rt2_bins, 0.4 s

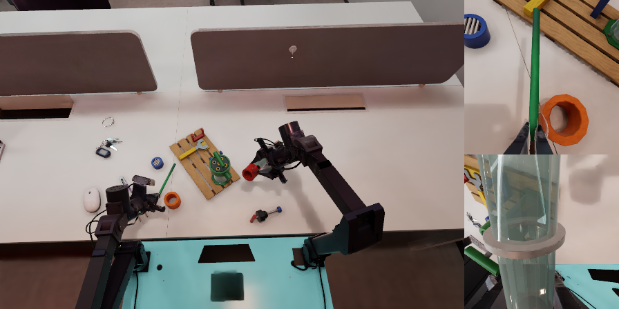R 273 -109 165, 7 67 -74, -70 -49 -51, 35. L 211 247 78, 60 -37 -71, -35 -92 18, 6. Camera -112 -27 968, 48 0 -88, -3 -100 -1

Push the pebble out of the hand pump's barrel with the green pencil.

0 128 128 128 128 128 128 255 143 143 94 152 119 119 255
